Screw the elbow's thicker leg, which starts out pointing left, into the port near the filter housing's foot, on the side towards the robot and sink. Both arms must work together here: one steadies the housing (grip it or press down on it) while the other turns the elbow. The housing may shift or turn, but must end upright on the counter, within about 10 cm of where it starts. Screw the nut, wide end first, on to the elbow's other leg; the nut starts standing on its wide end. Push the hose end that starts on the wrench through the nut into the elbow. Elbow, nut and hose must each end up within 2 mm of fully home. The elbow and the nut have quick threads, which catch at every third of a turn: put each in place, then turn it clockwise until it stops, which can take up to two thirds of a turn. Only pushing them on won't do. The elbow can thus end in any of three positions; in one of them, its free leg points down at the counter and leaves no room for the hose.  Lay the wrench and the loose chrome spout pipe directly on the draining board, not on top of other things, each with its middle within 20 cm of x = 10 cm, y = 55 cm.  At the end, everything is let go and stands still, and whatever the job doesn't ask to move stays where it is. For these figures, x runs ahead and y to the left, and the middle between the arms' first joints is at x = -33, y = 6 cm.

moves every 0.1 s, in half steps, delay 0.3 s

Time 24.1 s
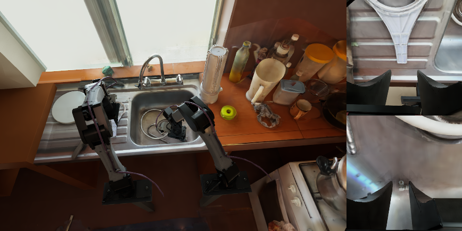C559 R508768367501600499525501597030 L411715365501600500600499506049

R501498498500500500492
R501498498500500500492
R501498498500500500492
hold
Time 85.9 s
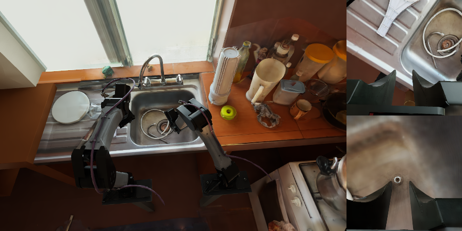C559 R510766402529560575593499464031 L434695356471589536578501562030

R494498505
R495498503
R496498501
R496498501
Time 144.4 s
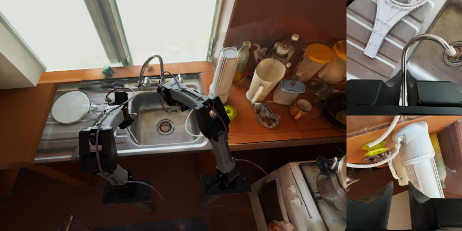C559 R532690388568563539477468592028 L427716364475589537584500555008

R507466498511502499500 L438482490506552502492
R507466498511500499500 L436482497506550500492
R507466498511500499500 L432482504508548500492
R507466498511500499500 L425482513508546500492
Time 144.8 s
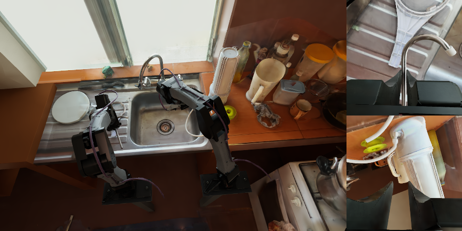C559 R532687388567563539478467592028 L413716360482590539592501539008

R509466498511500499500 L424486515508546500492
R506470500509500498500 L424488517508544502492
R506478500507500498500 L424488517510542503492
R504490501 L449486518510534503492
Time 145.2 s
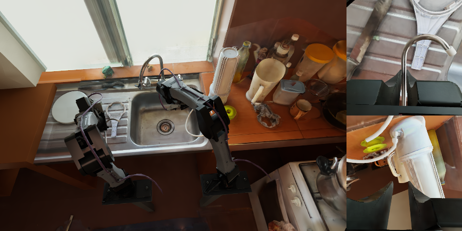C559 R532686388567562540478466591028 L399716358490591541597500524008

L444484519511534503492
L438484519510534501492
L419488517512534502492
L440488517511530503492
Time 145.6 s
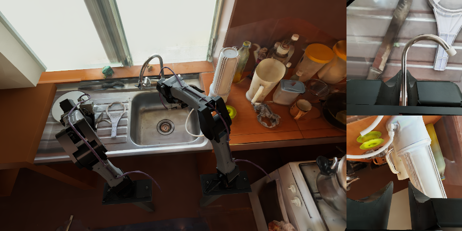C559 R533683388568560542478462590028 L387717358497591542599499510008

L442488518511530503492
L438486519510532501492
L419488519511532503492
L438488517511528503492
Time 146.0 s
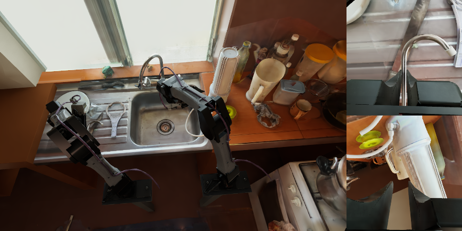C559 R533683388568560542477462590028 L376717358502591542600498499008

L440490517511530503492
L435490520511532503492
L421494520513532504492
L422510516513528504492
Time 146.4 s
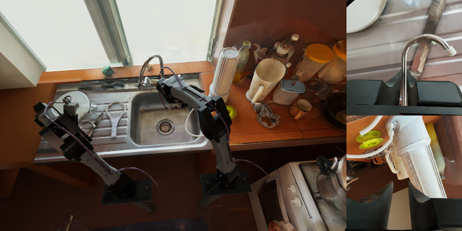C559 R533683388568560542477462590028 L364717358508591541599497489008

L427522520513522504492
L446532521511516503492
L462538522510512503492
L478530518510510501492
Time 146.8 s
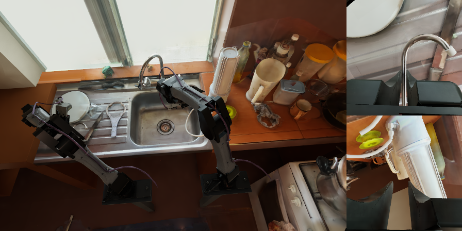C559 R533683388568560542477462590028 L352720358512590541597497478008

L483522520510508501492
L488510517510506503492
L491504516510504503492
L498504514508504500492
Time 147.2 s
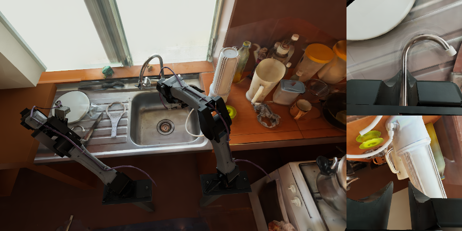C559 R533683388568560542477462590028 L346728359514590541596496474008

L503504511506504500492
L503504509506504500532
L504504507507504498532
L506504506505504497524
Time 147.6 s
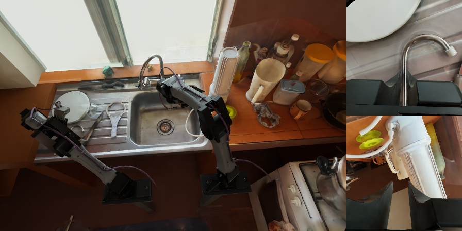C559 R533683388568560542477462590028 L344728360513590542596499473008

L506504506505504497500
L506504506
L507504504
L506506502
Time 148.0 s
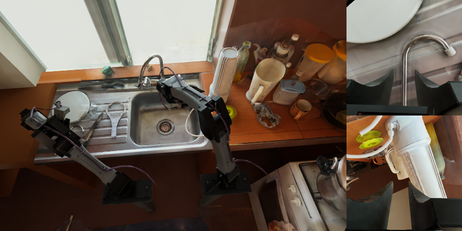C559 R533683388568560542477462590028 L344728360513589543596500473039

L506506500
L505504497
L502490494
L501476490
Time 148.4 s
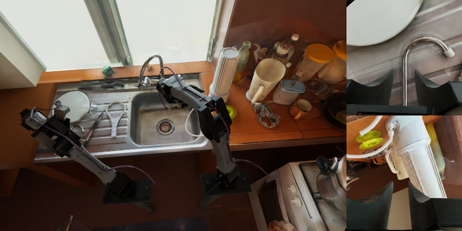C559 R533683388568560542477462590028 L344728361514588545596500471039

L501454482
L498436479
L493432483
L482420490503498511500
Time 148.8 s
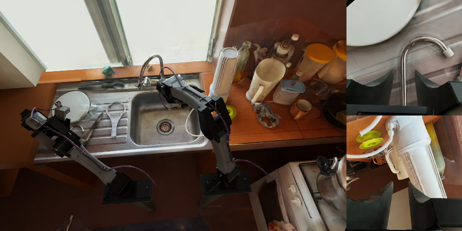C559 R533683388568560542477462590028 L345729361515588545596498471039

L478410496506498514500
L473402500507500517500
L470400501509500519500
L472404504509500519500
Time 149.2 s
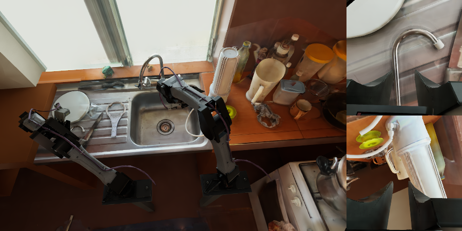C559 R533683388568560542477462590028 L348728356521588542595491471040

L475414505509500519500
L475418505509500519500
L476416503507500517500
L479414502507498517500
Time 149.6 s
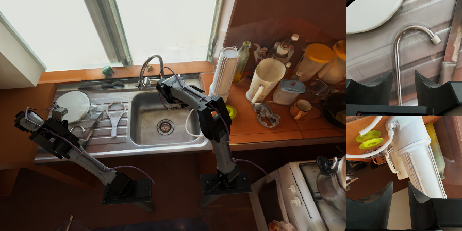C559 R533683388568560542477462590028 L348724355521589541595491471040

L476414503509498519500
L478422504509498517500
L480426504507500517500
L481432507507500517500
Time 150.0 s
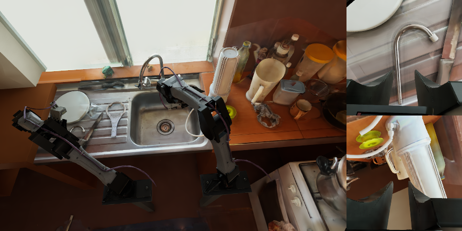C559 R533683388568560542477462590028 L347721354521589542595491471040

L481432507507500517500
L481432507507500517500
L481432507507500517500
L481440507506500514500
